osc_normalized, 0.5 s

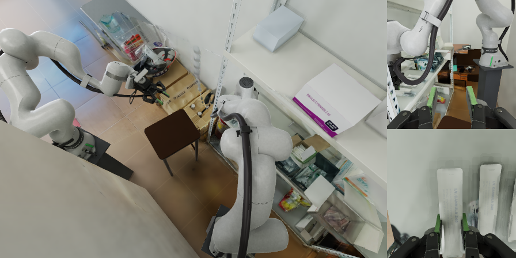R 640 -232 776, 13 -2 -99, -36 -93 -3, 31. L 391 123 996, -14 -99 0, -99 14 1, 48. Camera -24 -264 1938, 33 17 -93, 46 -89 0

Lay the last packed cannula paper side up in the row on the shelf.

[0.002, 0.001, 0.001, -0.008, 0.004, -0.002, 1.00, 0.000, 0.000, 0.000, 0.000, 0.000, 0.000, -0.05]
